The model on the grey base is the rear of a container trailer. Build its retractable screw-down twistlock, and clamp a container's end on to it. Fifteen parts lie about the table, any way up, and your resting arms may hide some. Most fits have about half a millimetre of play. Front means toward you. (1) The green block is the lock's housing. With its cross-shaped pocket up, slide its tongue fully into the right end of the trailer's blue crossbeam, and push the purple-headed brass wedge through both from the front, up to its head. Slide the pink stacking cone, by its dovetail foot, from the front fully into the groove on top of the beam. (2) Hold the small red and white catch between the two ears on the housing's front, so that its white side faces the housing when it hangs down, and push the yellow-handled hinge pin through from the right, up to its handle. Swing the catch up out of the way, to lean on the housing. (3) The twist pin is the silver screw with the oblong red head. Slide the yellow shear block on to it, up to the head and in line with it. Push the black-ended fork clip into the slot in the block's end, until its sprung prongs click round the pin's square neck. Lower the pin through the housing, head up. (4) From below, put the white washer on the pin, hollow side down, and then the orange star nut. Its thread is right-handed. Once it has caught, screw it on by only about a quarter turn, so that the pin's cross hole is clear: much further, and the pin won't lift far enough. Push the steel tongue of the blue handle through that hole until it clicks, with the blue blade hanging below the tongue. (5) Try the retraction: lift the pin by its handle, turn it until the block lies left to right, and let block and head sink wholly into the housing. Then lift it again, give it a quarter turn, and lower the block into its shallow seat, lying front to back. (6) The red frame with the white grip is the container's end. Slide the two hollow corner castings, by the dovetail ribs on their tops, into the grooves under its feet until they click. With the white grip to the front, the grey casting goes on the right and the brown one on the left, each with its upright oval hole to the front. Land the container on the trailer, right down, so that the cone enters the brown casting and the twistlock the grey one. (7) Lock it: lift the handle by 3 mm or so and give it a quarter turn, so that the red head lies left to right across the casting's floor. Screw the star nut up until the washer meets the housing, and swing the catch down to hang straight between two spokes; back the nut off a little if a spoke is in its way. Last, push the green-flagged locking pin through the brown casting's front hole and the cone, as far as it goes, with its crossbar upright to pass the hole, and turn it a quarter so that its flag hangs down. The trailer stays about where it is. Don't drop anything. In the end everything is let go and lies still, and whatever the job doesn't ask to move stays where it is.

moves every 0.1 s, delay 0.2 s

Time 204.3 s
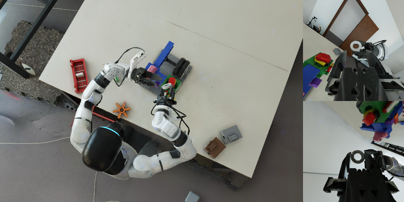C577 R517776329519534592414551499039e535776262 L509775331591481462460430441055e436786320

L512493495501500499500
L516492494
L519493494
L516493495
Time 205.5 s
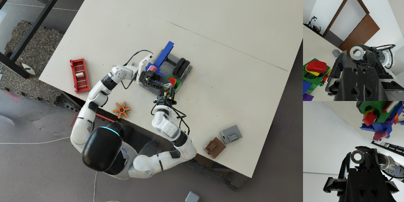C577 R517776329519534592414551499039e535776262 L517773327591482462461430440055e442785318

hold
hold
hold
L500500500500500500460
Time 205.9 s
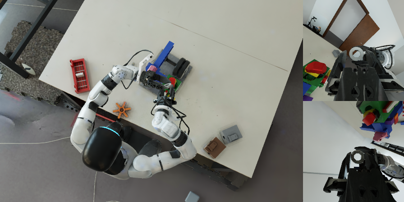C577 R517776329519534592414551499039e535776262 L518772327590481462460430440055e442785318

L500500500500500500460
L500501500500500500460
L500500499500500500461
L500500499500500500461
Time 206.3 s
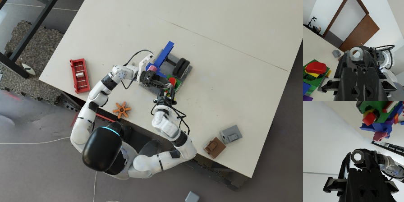C577 R517776329519534592414551499039e535776262 L518772327591481462460430440039e442785318

L500500499500500500461
hold
hold
hold
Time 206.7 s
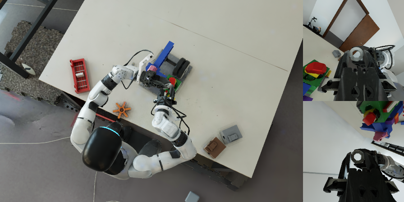C577 R517776329519534592414551499039e535776262 L518772327591481462460431440039e442785318

hold
R500501500500500500514
R500501500500500500512
R500501500500500500509
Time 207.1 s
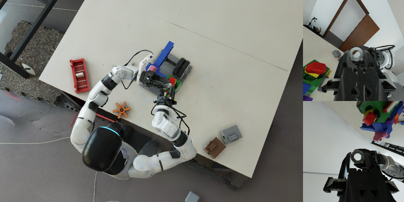C577 R517776329519534592414552499039e535776262 L518772327591481462460431440039e442785318

L500500502
R498498492 L500500502
R497495484 L500500502
R493494478e504483479
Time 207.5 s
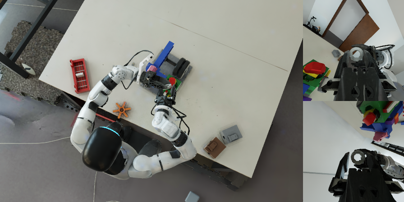C577 R518775328520532592415552500049e535775261 L518772326590481461460430440039e442785318

R491493477e503482478
R493497485
R494502494498498502500
R497502499
